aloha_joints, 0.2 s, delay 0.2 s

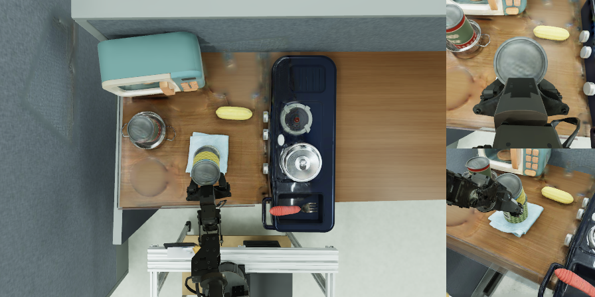R joints 8 -15 61 8 1 -4, 263 40 78, 65 6 -76, 9 -100 0, 51. Camera 348 -10 748, -2 2 -100, -2 -100 -2
[0.139, -0.261, 1.071, 0.131, 0.018, -0.065, 1.00]

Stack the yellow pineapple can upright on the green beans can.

[0.124, -0.179, 0.820, 0.052, 0.464, 0.011, 0.99]
